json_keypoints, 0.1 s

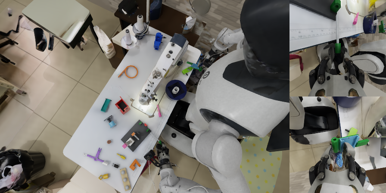R 106 -284 94, 12 52 -84, 99 -14 6, 34. L 96 328 36, 47 -64 -60, -18 -74 65, 18. Camera 237 308 1017, 12 -21 -97, -87 -50 0
{"right": {"points": [91.7, -346.3, 195.7, 79.8, -279.9, 92.9, 133.0, -287.2, 96.1]}, "left": {"points": [39.7, 405.7, 108.1, 92.8, 314.5, 48.0, 99.5, 342.2, 23.5]}}

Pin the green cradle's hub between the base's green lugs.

{"right": {"points": [77.8, -304.7, 196.5, 80.2, -216.3, 114.9, 99.9, -219.8, 114.1]}, "left": {"points": [39.7, 405.8, 108.0, 94.4, 321.0, 42.3, 97.9, 335.8, 29.3]}}
